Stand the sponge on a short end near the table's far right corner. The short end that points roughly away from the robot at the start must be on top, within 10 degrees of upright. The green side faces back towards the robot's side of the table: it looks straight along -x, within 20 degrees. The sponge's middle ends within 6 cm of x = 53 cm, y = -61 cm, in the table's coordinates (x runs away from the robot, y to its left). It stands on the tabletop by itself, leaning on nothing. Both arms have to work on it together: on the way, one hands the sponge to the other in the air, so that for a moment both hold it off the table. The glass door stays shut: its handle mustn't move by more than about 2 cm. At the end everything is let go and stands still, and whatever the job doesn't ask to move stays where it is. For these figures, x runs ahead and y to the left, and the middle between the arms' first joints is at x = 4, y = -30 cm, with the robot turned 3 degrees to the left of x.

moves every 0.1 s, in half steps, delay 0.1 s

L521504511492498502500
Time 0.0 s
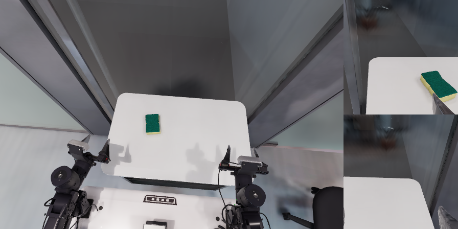C564 R569676300513511599599494487087 L429678310527516595596485475088

L541508519484494503500
L562502532478488505500
L575498543476482505500
L591506550474478504500
L599514552472478504500
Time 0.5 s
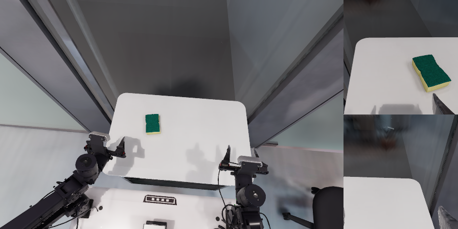C564 R569676300513511599599494487087 L445685316522539589597489481088

L603526550468478504500
L601538548464478504500
L595556546456478509500
L589564545453480511500
L560562536455482511500
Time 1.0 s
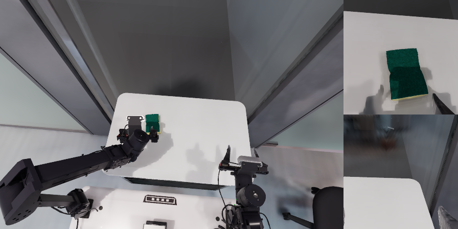C564 R569676300513511599599494487087 L471694329506566575600493498088

L538560528456484509500
L511544517468488508500
L499530508478492505500
L494514500488496503500
L496504500494498502500
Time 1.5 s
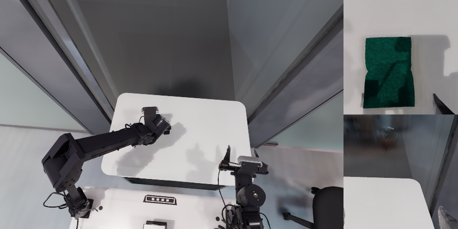C564 R569676300513511599599494487087 L479705336495582556600499509088

hold
hold
hold
hold
hold
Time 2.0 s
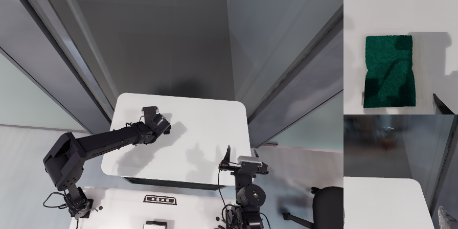C564 R569676300513511599599494487087 L478705336495583555600500510088

hold
hold
hold
L501520512
L499542522500498498500
L500554534
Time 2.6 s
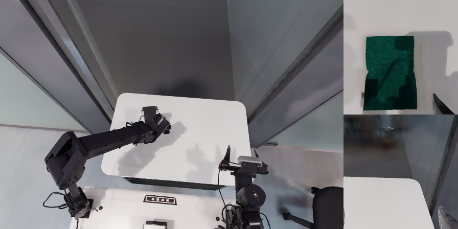C564 R569676300513511599599494487087 L478708337494584555599500511088

L500556540
L502548534
L504534530
L507518522504504498495
L505510516504502498495
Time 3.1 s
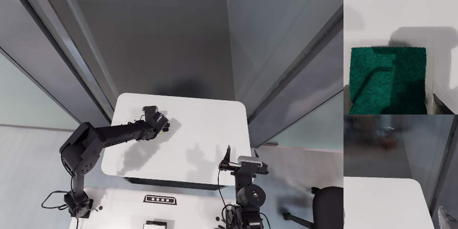C564 R569676300513511599599494487087 L477720344493584554599500512087

R500500506492494502500 L504504506502502500466
R501502514486488505500 L504502502500502500468
R494494524479478509500 L502498502500502500482
R488488531475470512500 L502500502500502500491
R478486537469464514500 L504480500502502500491
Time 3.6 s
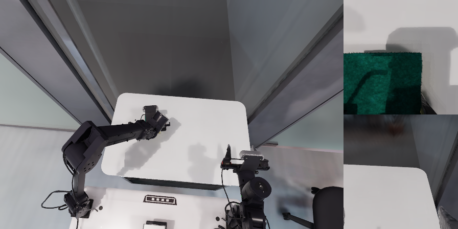C564 R569678303505526597600498496087 L477720345494584555599500512062

R473490542463460514500 L508458498502504500491
R466496540459458515500 L520438493516518493490
R462500536459458515500 L531430490531532488490
R454502535457458515500 L547432485541544483490
R448502533457460515500 L561430484545550481490
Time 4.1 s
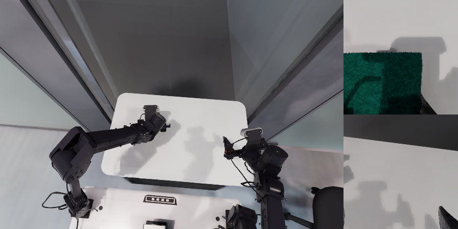C564 R563677313472554579596515524087 L480711343505577563600495498062

R440502530455460515500 L575428483549552479490
R434502528455460515500 L581430479551552479490
R426500527455460517500 L582438473551552479490
R421500525453460517500 L584440471551552477490
R413498523453460517500 L584450471551552477490
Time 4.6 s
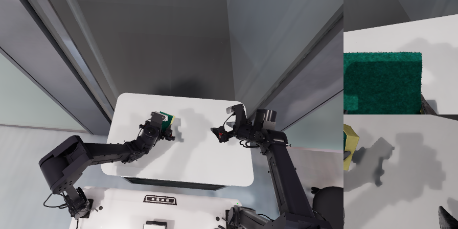C564 R548678323445572542582537543087 L496699336543549576589489456062

R407498520453460517500 L582456467549552479490
R415496513457466517500 L566462470545544481490
R424494509463472514500 L552466473539538482490
R446492501473480512500 L535474480529528486490
R462490496481486509500 L523478487521520489490
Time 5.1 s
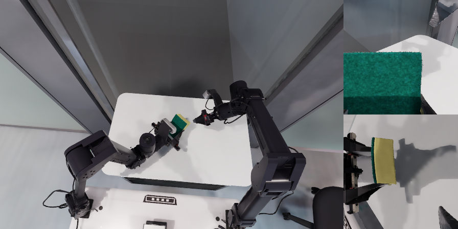C564 R529678330432573501565559547087 L511695330573520566568496427062

R482490493488494507500 L512480493513512491490
R492492493494498506500 L506484496508506496490
R496492494 L504486496506504496490
R496492494 L504488496506502498490
R498492494 L504488496504502498490
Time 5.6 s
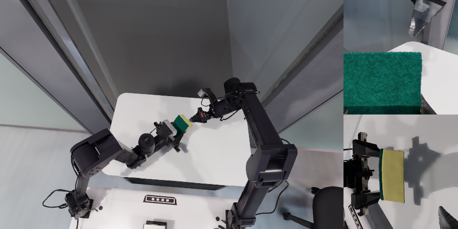C564 R526678330431572494562564546087 L513693329577514563563499423062

R498492494 L502488498
R498494496 L502490498
R498496498 L502490498
L502492498
L500496498
